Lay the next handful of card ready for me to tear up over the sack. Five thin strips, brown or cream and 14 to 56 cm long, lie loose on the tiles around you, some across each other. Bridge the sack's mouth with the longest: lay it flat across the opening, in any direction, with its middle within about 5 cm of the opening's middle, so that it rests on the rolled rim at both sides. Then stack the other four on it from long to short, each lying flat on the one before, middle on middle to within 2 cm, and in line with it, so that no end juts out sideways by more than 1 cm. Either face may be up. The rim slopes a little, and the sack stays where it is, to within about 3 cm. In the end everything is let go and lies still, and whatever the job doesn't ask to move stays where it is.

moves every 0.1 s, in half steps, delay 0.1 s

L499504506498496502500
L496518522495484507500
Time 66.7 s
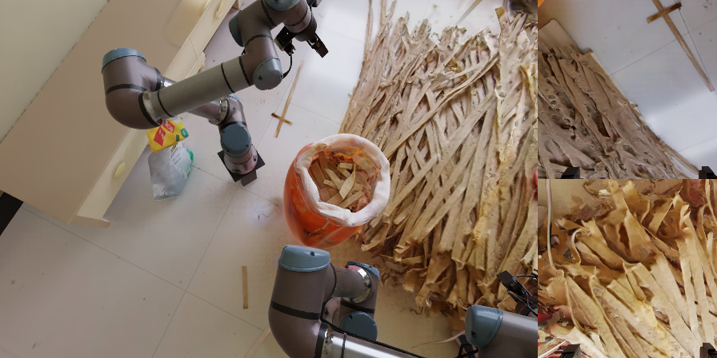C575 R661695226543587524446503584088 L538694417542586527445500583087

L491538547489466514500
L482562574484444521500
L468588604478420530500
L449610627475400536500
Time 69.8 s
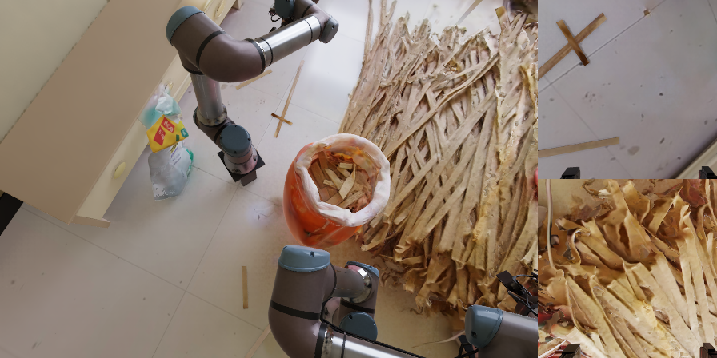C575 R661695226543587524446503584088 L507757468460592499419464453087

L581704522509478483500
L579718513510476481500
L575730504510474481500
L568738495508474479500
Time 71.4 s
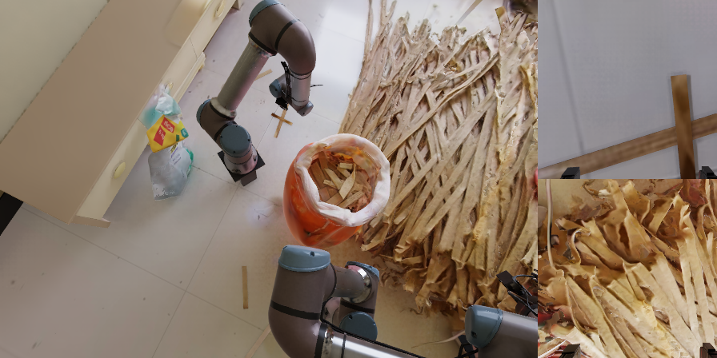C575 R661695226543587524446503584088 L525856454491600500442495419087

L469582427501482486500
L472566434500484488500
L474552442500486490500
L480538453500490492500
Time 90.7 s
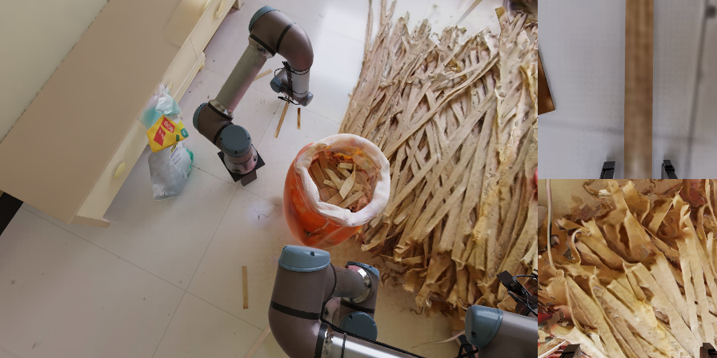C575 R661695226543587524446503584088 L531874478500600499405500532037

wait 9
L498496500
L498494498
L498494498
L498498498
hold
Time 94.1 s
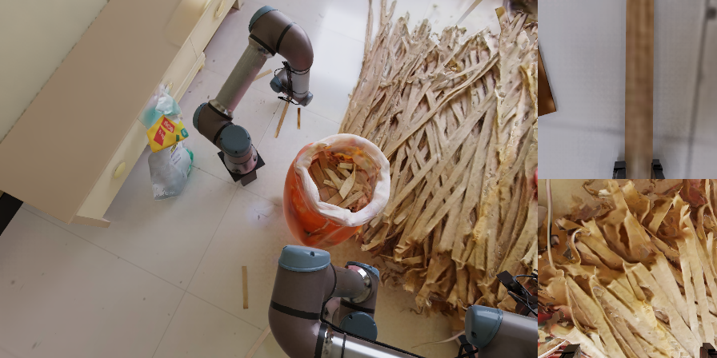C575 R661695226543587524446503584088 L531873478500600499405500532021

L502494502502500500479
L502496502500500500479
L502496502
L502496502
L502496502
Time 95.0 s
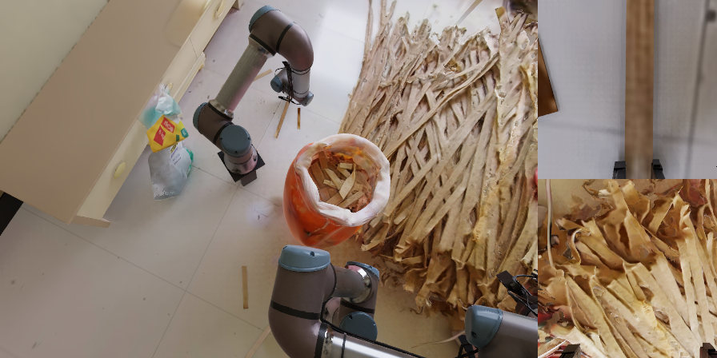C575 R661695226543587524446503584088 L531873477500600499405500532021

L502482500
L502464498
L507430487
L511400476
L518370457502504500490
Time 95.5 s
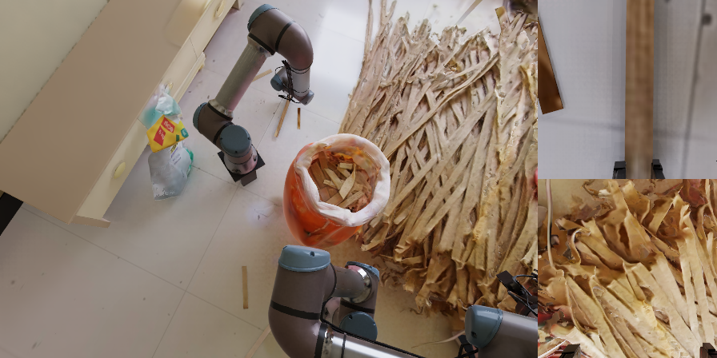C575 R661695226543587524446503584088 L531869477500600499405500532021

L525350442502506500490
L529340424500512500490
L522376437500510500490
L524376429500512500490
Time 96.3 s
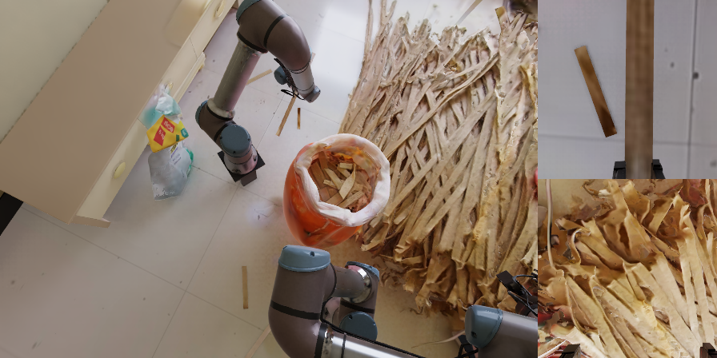C575 R661695226543587524446503584088 L538836462500600500408500540021

L525384413500516500490
L524382409500516500490
L528370397500518500490
L530360388500520500490
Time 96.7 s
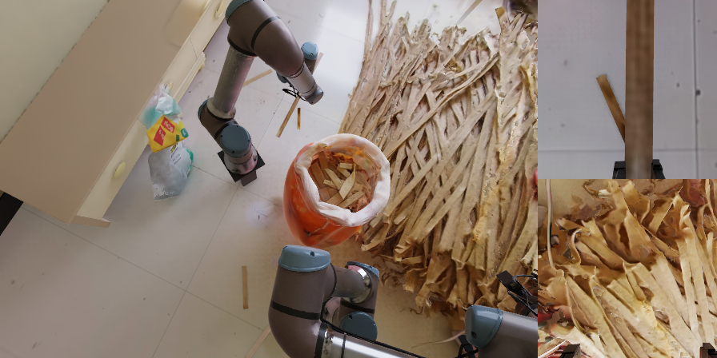C575 R661695226543587524446503584088 L541821452500600500411500546021

L521390410500516500490
L522388406500516500490
L521386402500516500490
L523374390500516500490
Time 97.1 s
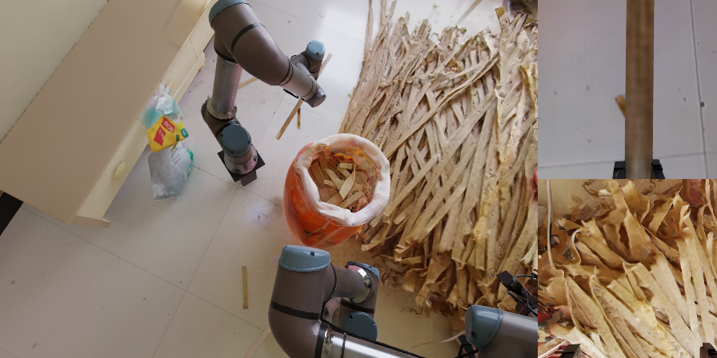C575 R661695226543587524446503584088 L545806440500600500415500552021

L525364381500518500490
L518394406500514500490
L516392403500516500490
L515390399500516500490
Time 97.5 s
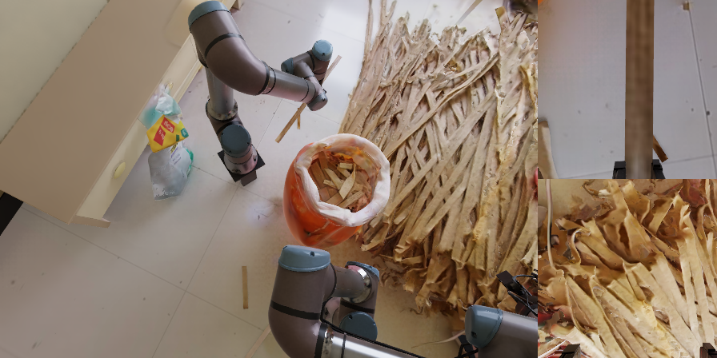C575 R661695226543587524446503584088 L548791427500600500419500558021

L517378387500518500490
L519366377500518500490
L516394405500514500490
L514392403500516500490
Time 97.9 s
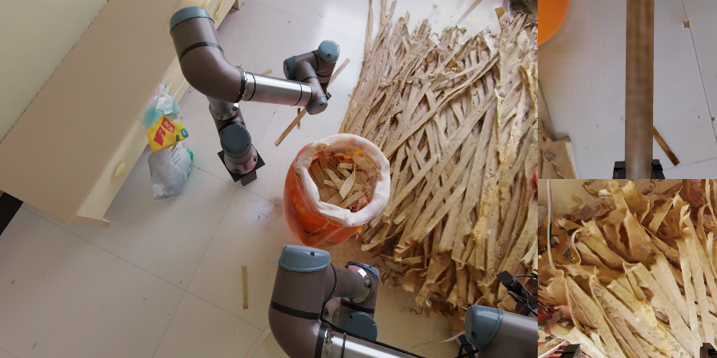C575 R661695226543587524446503584088 L550777414500600500423500564021

L515388399500516500490
L516376387500518500490
L515366377500518500490
L513396403500514500490
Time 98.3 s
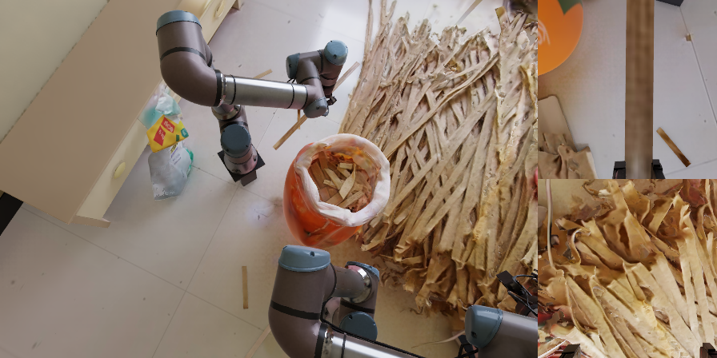C575 R661695226543587524446503584088 L552763402499600499427500569021

L511392400500516500490
L510390396500516500490
L510378384500518498490
L510366374500518498490
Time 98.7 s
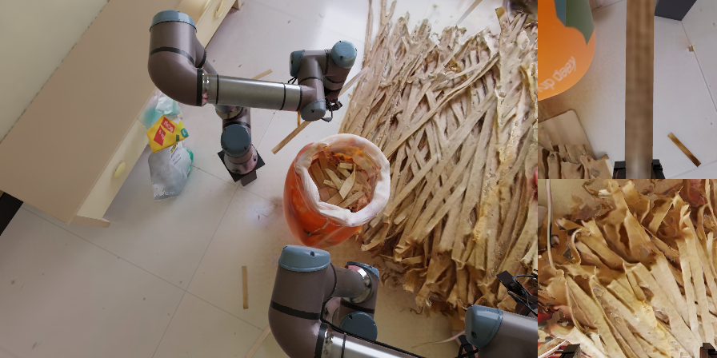C575 R661695226543587524446503584088 L553749389499600499432500573021

L507396401500514498490
L507392398500516500490
L506390395500516500490
L506378383500518500490
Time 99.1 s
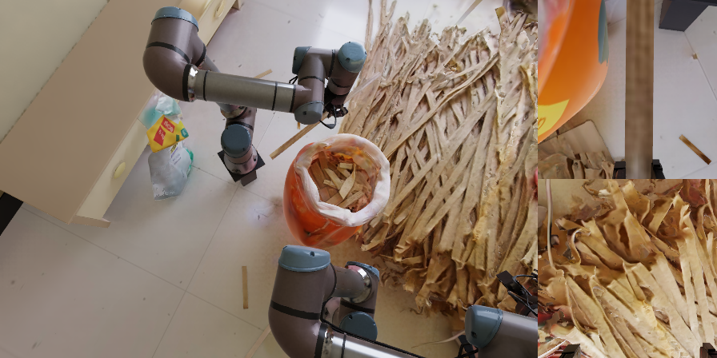C575 R661695226543587524446503584088 L554735376500600500437500578021

L504376381500518500490
L504380383500516500490
L502410413500512500490
L501440441500508500490
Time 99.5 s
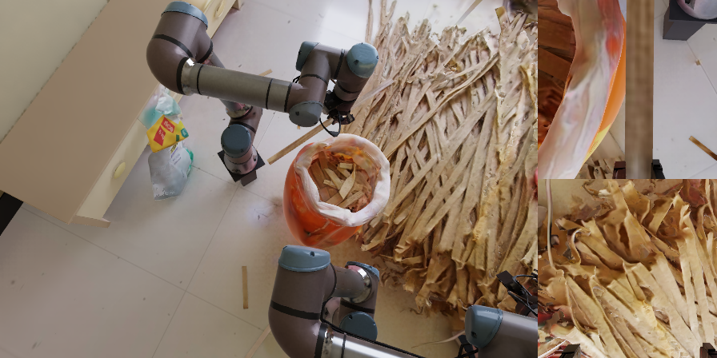C575 R661695226543587524446503584088 L555721362500600500443500582021

L500468467
L501484484
L502494492
L503498496
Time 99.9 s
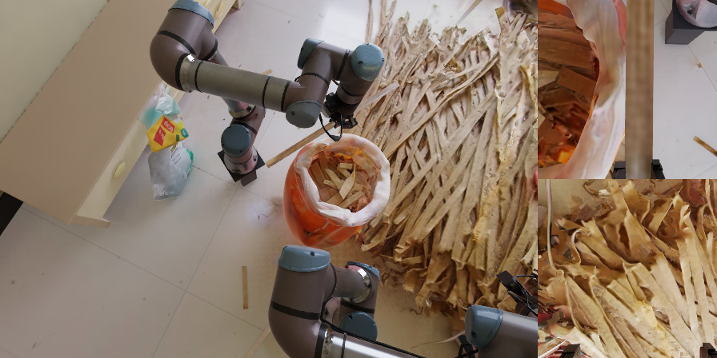C575 R661695226543587524446503584088 L555715357500600500445500584021

hold
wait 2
L525510446497500504490
L560532326490502510490
L575556201482502519490
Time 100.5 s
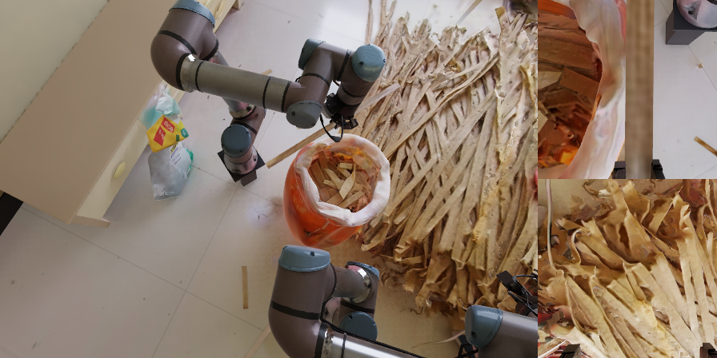C575 R661695226543587524446503584088 L556715354499600499446500584021

L565552225484502517490
L541542288489502514490
L522540313491502513490
L510528376494500509490
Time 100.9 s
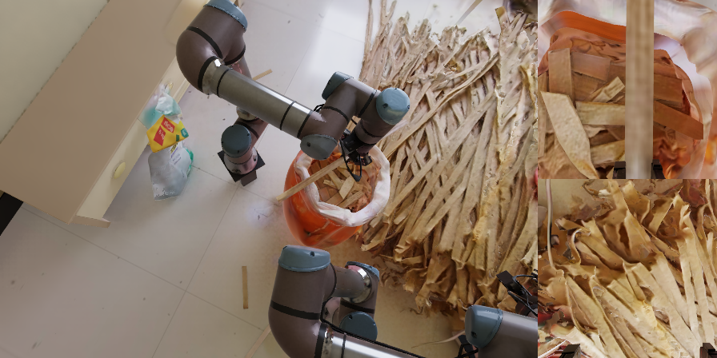C575 R661695226543587524446503584088 L564721324493599493446502584021

L504518413497500506490
L502510449
L501506474
L500502488
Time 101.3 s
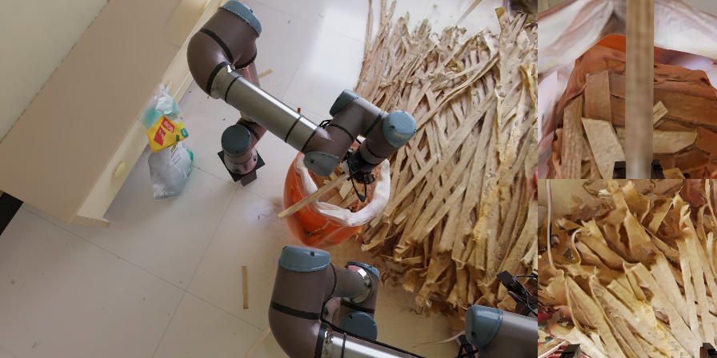C575 R661695226543587524446503584088 L565724312490599492446502584021

L501502494
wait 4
L500502500
L500504500
hold
L498506500
L498508502
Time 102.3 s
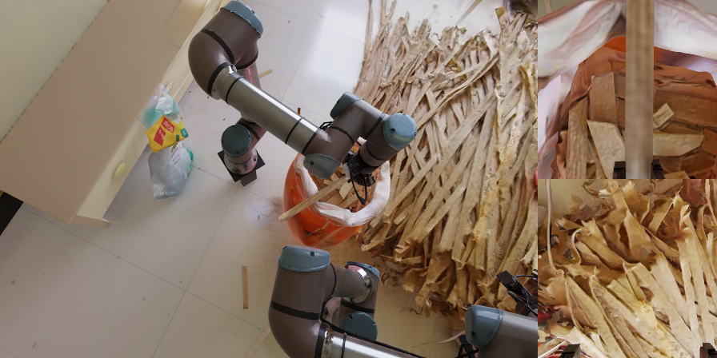C575 R661695226543587524446503584088 L565724311490599491446502584021

L498506502
L498506502
L498506502
L498504502
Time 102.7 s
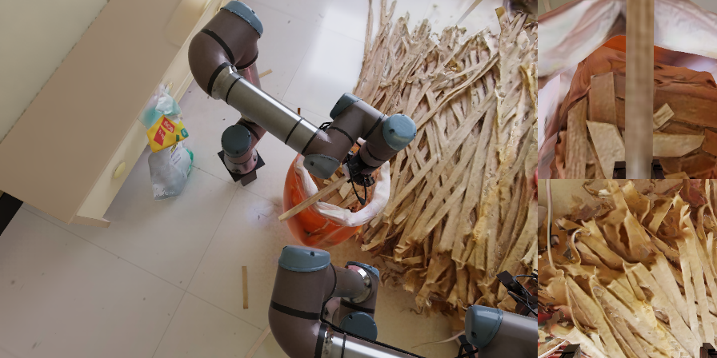C575 R661695226543587524446503584088 L565725311490599491446502584021

L498504500
L498504500
L498504500
L498506502
L498506502
L498506502
L498506502
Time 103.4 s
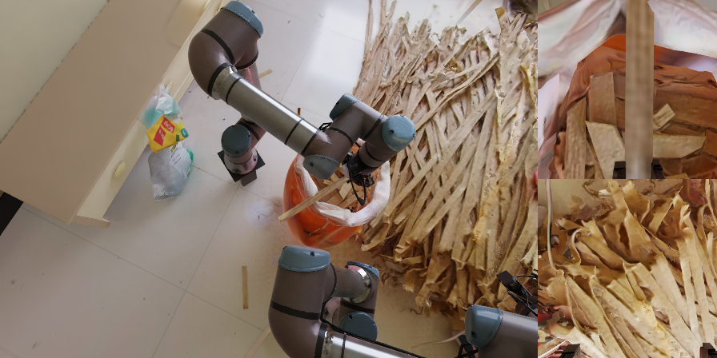C575 R661695226543587524446503584088 L565726311490599491446502584021

L498504502
L498504500
L498504500
L498504500
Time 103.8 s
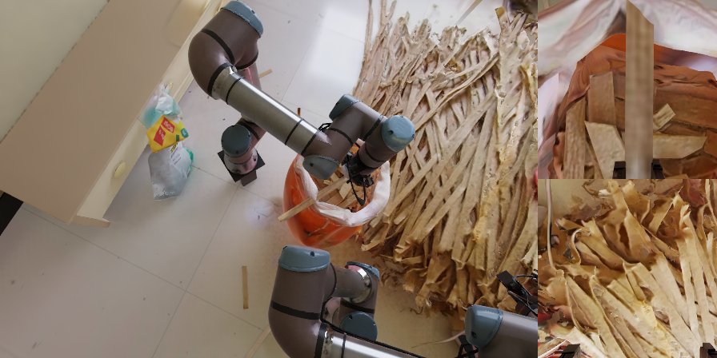C575 R661695226543587524446503584088 L565726311490599491446502584021

L498504502
L498506502
L498506502
L498506502
L498506502
L500500500
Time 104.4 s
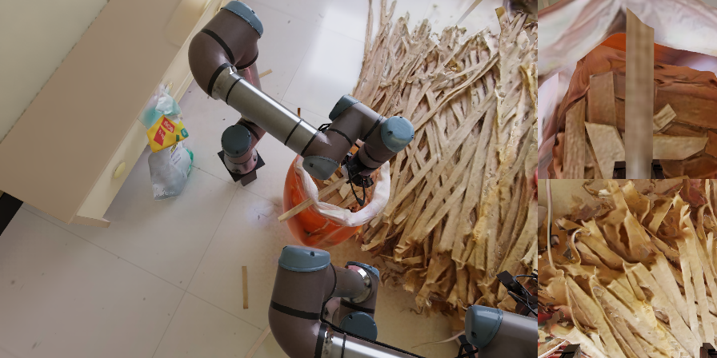C575 R661695226543587524446503584088 L565727311490599491446502584021

hold
L500498500
L500496502
hold
L500496502500500500525
L500498502500500500525
L500500502500500500525
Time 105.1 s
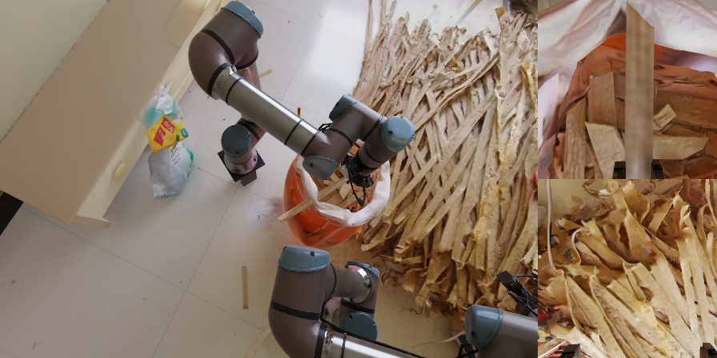C575 R661695226543587524446503584088 L565726311490599491446502584021

L500500502500500500525
L500488502500500500520
L502476502
L499450516
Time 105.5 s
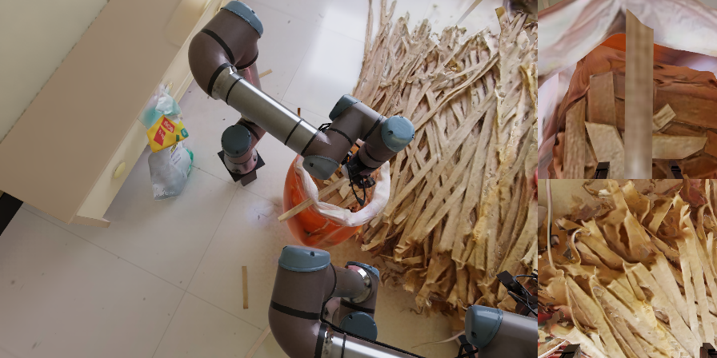C575 R661695226543587524446503584088 L565726311490599491446502584046

L496428532
L491408555
L488396575
L486394583
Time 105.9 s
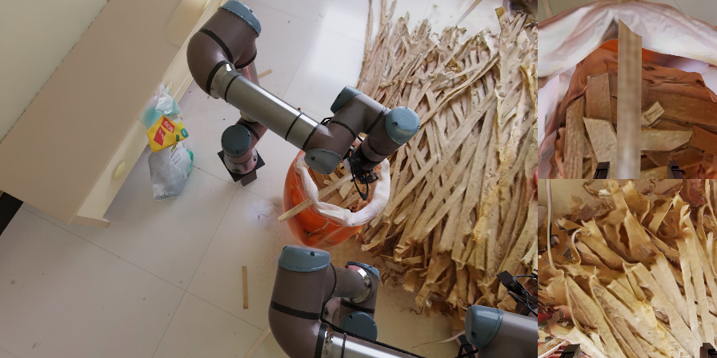C575 R661695226543587524446503584088 L565719314489599491446502584046

L486394585
L490420565
L491446545
L495470526
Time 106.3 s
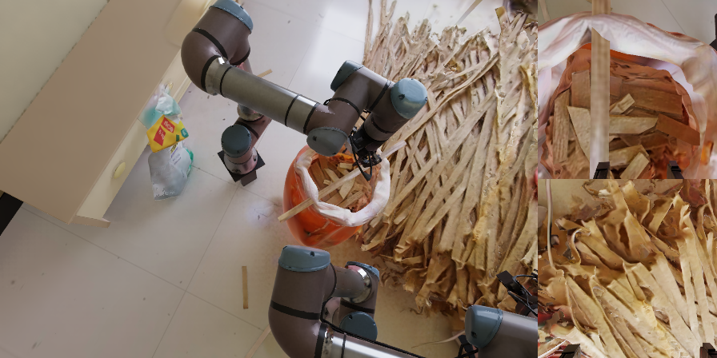C575 R661695226543587524446503584088 L563707323489599491446502584046

L497486514
L498494508
L499496504
hold
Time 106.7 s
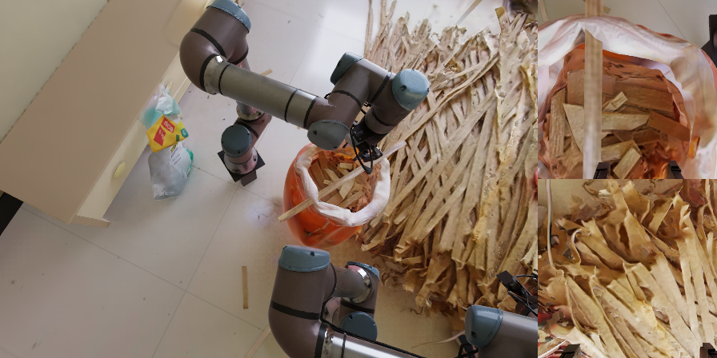C575 R661695226543587524446503584088 L563704326489599491446502584046

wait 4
R502500502499500506500
R504498509498502520500
R509496518494502540500
R515494529486504561500
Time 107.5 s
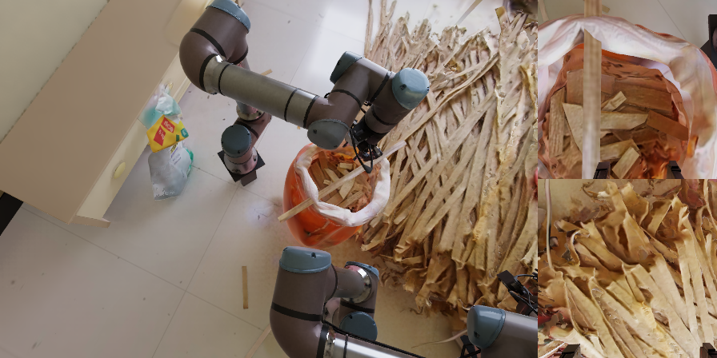C575 R661694226540588524446502584088 L563704326490599491446502584046

R520496543475504577500
R526498556461502586500
R530504567449500588500
R530508575442496581500
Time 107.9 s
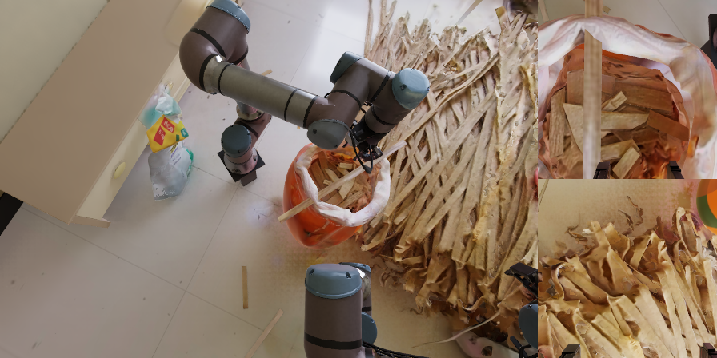C575 R664694230513598516448493585088 L563704326490599491446502584046

R527510572443492566500
R521510561452492548500
R514508541466494530500
R509506526479496516500
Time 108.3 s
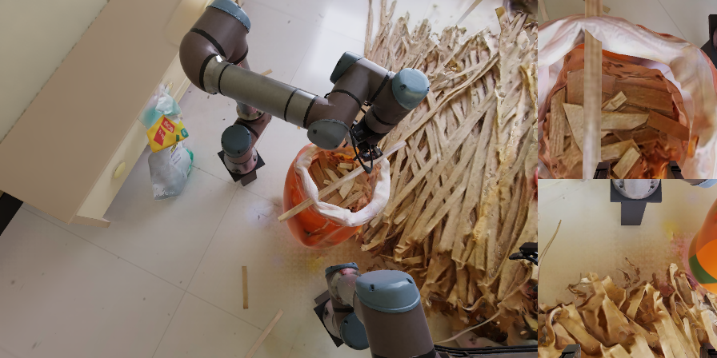C575 R667695238483598494448497585088 L563704326490599491446502584046

R506504513488498508500
R503502507495498505500
hold
hold
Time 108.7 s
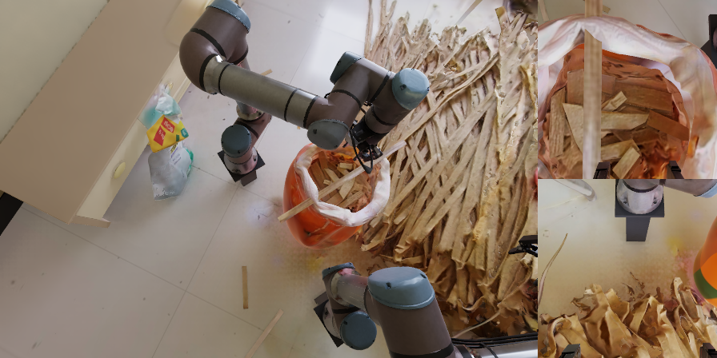C575 R668695241478597487447500585088 L563704326490599491446502584046

hold
hold
hold
hold
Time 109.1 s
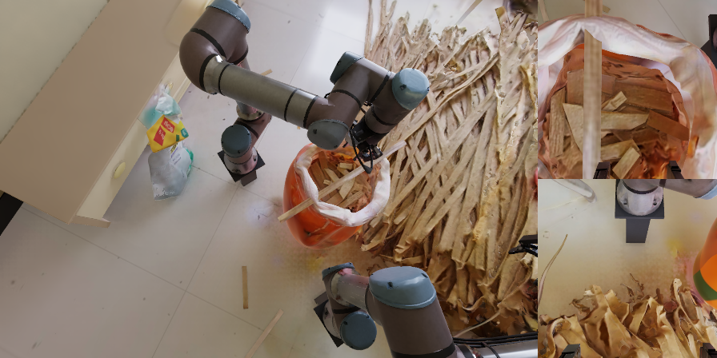C575 R668695241478597486446499584088 L563704326490599491446502584046

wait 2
L504506509
L516524536
L532552577499500496500
L547586629499500494500
L552620685500500490500
L544650739502500488500
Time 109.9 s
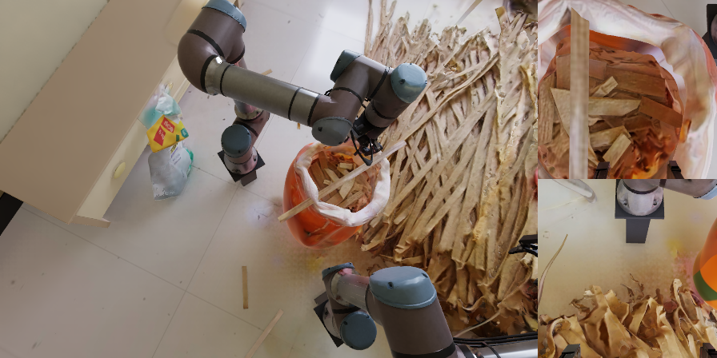C575 R668695241478597486446499584088 L566709334491599491446503584046

L529622699502500492500
L507640731504500491500
L475654758506500491500
L470626710505500493500
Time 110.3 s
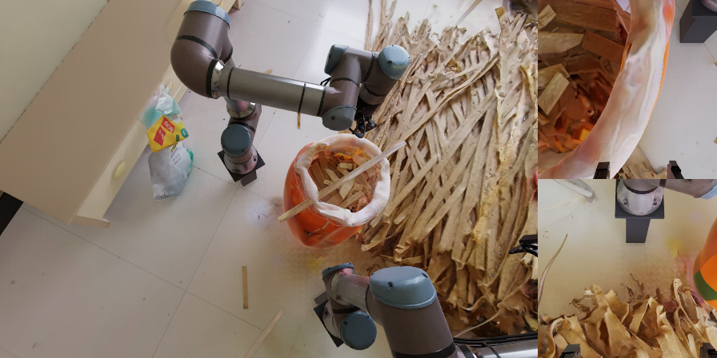C575 R668695241478597486446499584088 L570725360495600492446505584046

L436644738505500493500
L444606675505500495500
L411624701507500495500
L374638714507500495500
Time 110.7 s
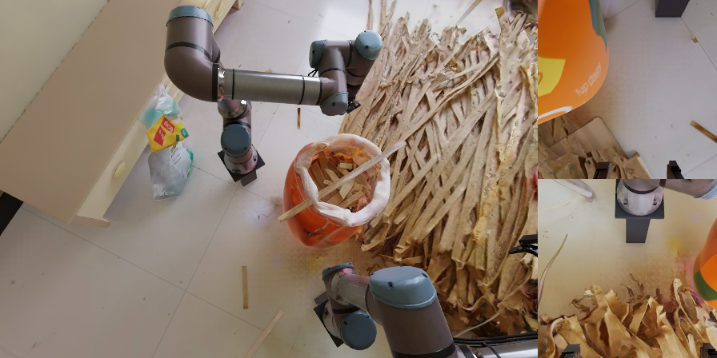C575 R668695241478597486446499584088 L565741387498600494447504584046

L390614672507500497500
L361622675507500497500
L343620661506500499500
L373594622
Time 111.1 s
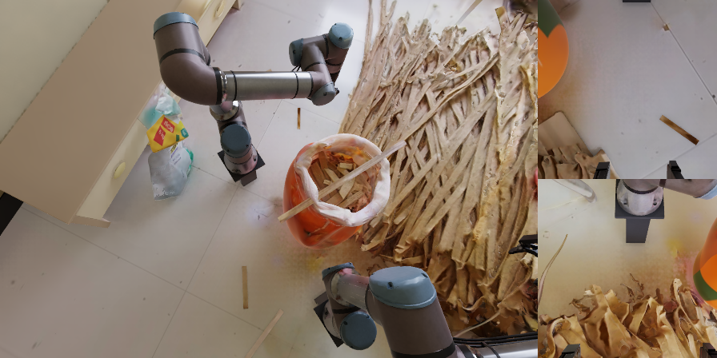C575 R668695241478597486446499584088 L551756410500600497447503585046

L365590611506500501500
L375578588
L395562568
L424544545
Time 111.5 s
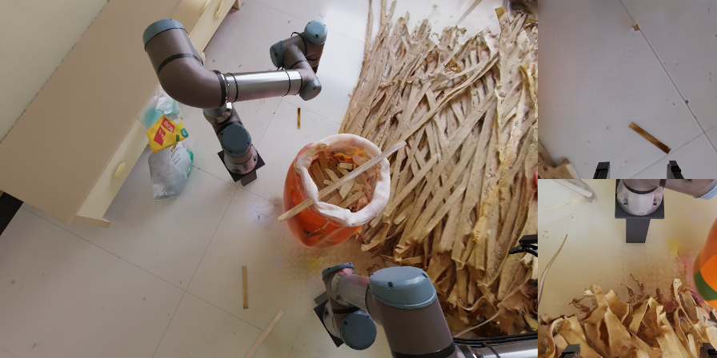C575 R668695241478597486446499584088 L535767424500600499447501585046

L454526526
L475514514
L488508508
L495504503
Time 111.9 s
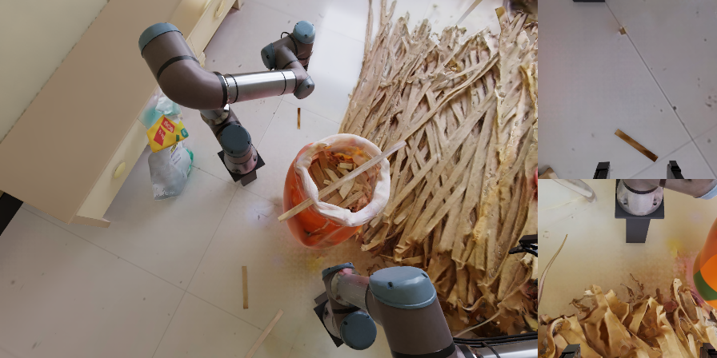C575 R668695241478597486446499584088 L528771428500600499447500585046

L498502502
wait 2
R495500507
R477502524
R449504551498500498500
R415508582
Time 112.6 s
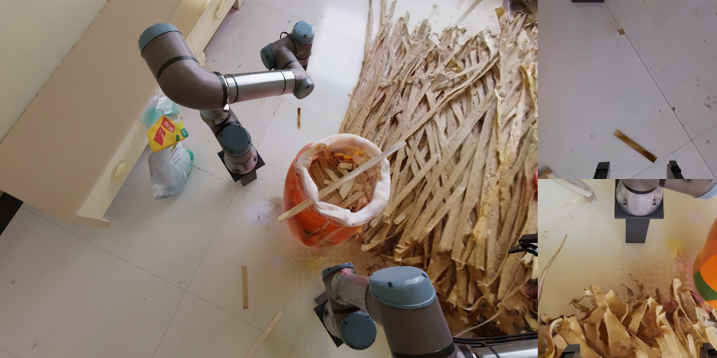C575 R667695242478597486446500584088 L527771428500600499447500585046

R375512611499498496500
R332518631
R289522643499498496500
R326518611
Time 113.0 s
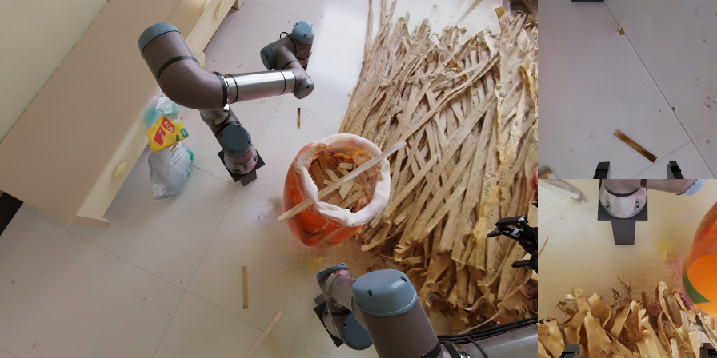C575 R653697254479597486446501584088 L527771429500600500447500585046

R294522607499498496500
R261528599
R305524575
R264530565498498498500
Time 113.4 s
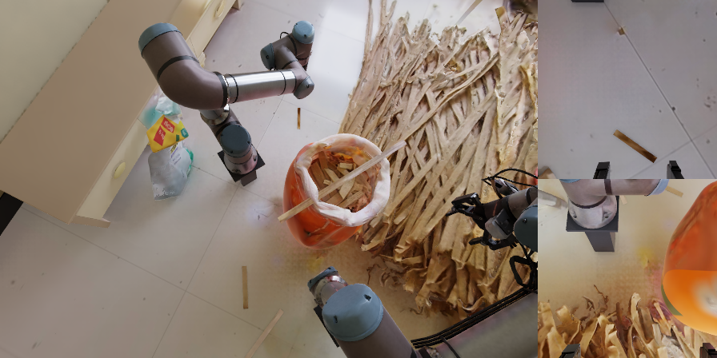C575 R628699268481597485445502584088 L527771429500600499447500585046

R231536546496496497500
R278530531
R244536510
R223542480496498499500
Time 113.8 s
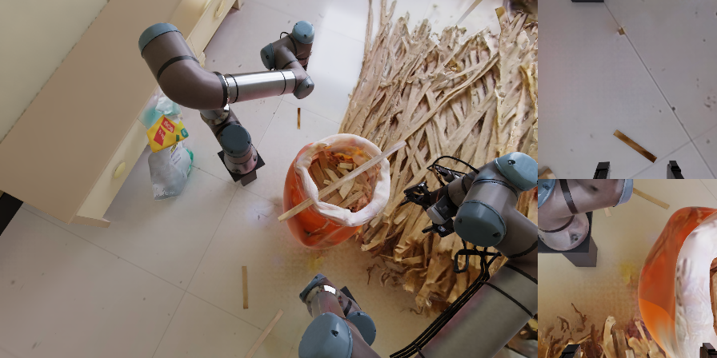C575 R600703275482597484444503583088 L527771429500600499447500585046

R277536476
R254542447494498499500
R243550416492496498500
R297540424494498499500
